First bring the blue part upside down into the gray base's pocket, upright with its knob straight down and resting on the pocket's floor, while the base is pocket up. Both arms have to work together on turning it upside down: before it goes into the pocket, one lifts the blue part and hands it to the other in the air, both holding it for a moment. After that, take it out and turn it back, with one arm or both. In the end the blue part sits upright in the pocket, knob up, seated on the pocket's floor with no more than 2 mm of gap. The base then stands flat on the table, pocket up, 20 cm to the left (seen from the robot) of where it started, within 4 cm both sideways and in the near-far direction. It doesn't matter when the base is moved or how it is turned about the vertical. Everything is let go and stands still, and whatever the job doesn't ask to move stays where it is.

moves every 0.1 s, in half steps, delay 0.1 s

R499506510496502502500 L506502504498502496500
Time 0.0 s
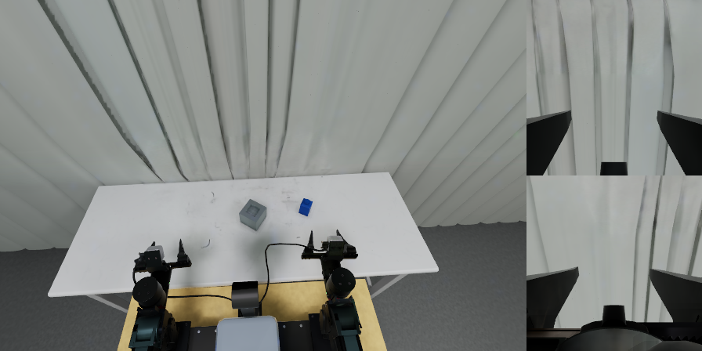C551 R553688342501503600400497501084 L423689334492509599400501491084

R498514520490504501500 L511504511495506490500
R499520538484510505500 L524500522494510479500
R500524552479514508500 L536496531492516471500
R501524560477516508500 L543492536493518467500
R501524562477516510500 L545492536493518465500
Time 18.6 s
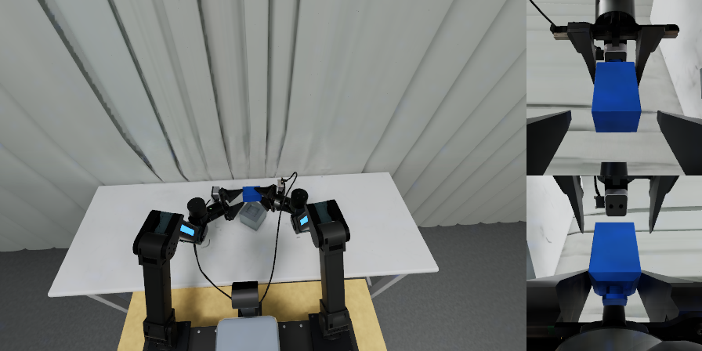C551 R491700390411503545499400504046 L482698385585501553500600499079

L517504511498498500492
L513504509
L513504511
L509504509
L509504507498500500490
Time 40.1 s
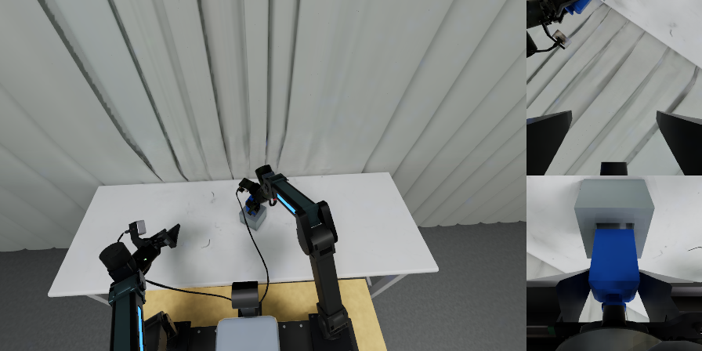C551 R490722388459588525447500415046 L426683343539527588425565513083

R496504500
R495498508
R498502506
R500504506
R500506506
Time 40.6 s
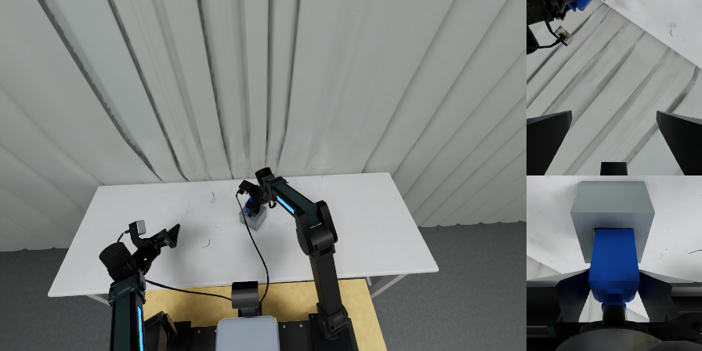C551 R490724388458587526447500415046 L426683343539527588425565513083

R500510504
R500512502
R500514502
R500516500
R500512500
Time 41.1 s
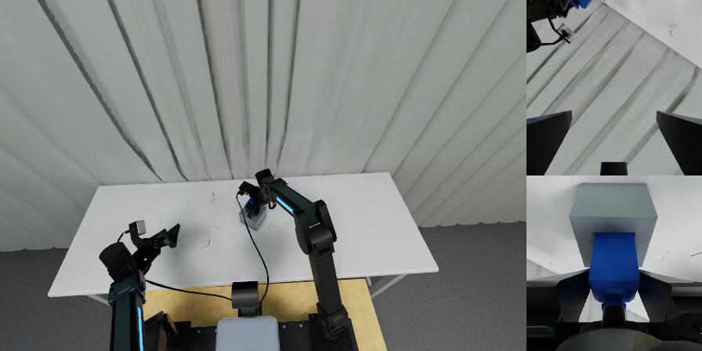C551 R490727388458587526447500415046 L426683343539527588425565513083

R500508502
R500506502
R500506502
R500506500
R500506500
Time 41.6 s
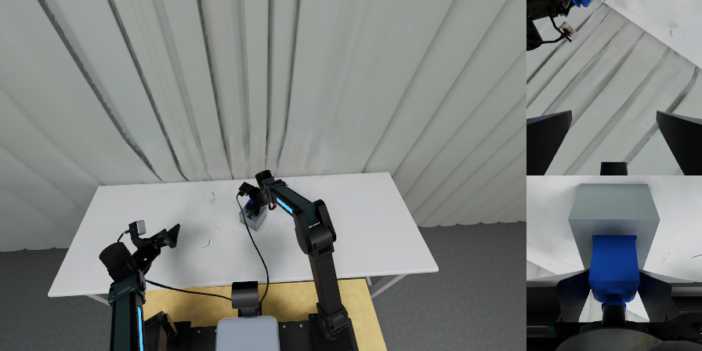C551 R490727389458587527447501415046 L426683343539527588425565513083

R500506500
R502504500
R502504498
R502506498
R502504498
R502504498
R502504498
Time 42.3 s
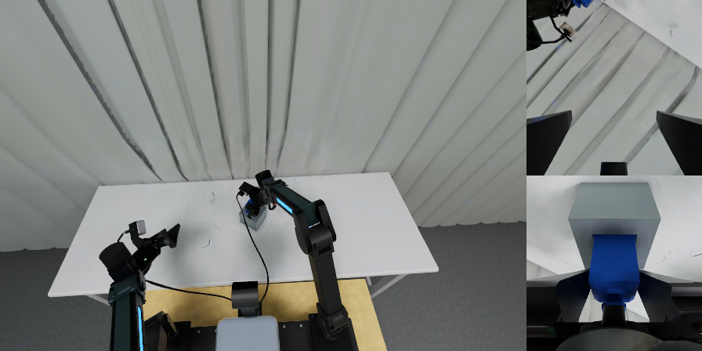C551 R490727389458587527447501415046 L426683343539527588425565513083

R502504498
R502504498
R502504498
R502502498498500500514
R500502498498500500514
R500500498498500500510
R498488506
R498488506
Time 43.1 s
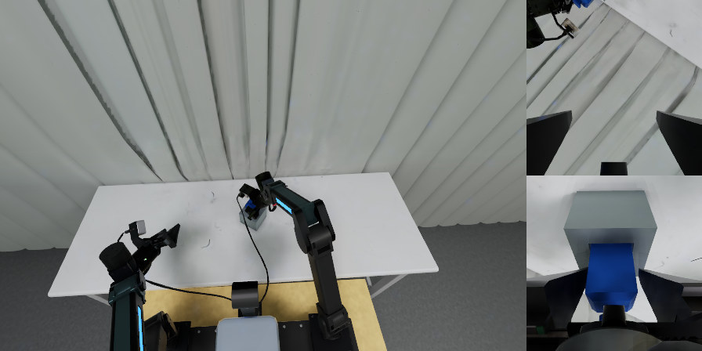C551 R490729388459588525447499415058 L426683343539527588425565513083

R498490504
R498492504
R502478500504498502525
R508466497502498502525
R519442490502494504514
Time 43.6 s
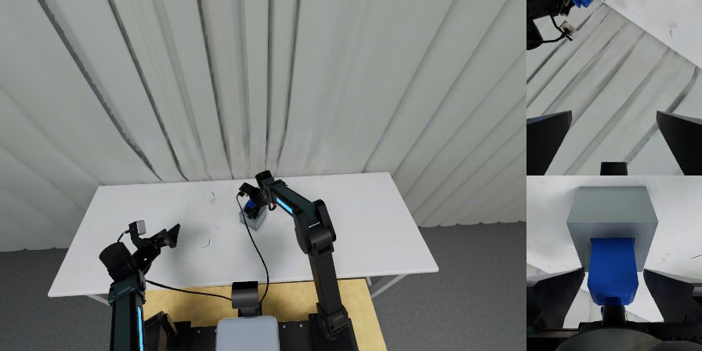C551 R490727388458587526447500415076 L426683343539527588425565513083

R528430482501492508500
R539442485505486514500
R547468490506480519500
R557504495506474525500
R558520501510470529500
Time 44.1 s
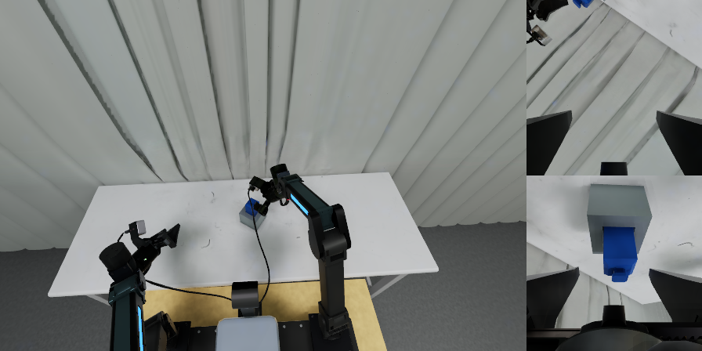C551 R501715386445580524455496411083 L426683343539527588425565513083

R554532502513468531479
R546542502513466533479
R524558498511468531488
R506568497512470527500
R496558496510476521500
